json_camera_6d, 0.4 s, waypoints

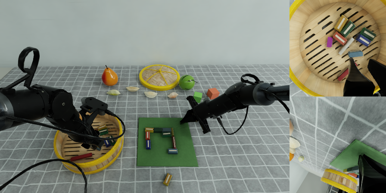R 151 100 610, -60 52 61, 31 85 -42, 0. L -168 142 488, 9 63 77, 86 35 -38, 31. Camera 507, 0 -73 -68
{"right": {"position": [0.151, 0.100, 0.610], "rotation": [0.733, 0.066, 0.677, 0.311, 0.853, -0.419], "gripper": 0.000}, "left": {"position": [-0.168, 0.142, 0.488], "rotation": [0.506, -0.696, 0.510, 0.858, 0.347, -0.378], "gripper": 0.031}}

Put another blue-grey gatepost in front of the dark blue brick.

{"right": {"position": [0.152, 0.102, 0.611], "rotation": [0.735, 0.062, 0.675, 0.316, 0.849, -0.423], "gripper": 0.000}, "left": {"position": [-0.166, 0.140, 0.493], "rotation": [0.455, -0.623, 0.636, 0.890, 0.304, -0.339], "gripper": 0.040}}
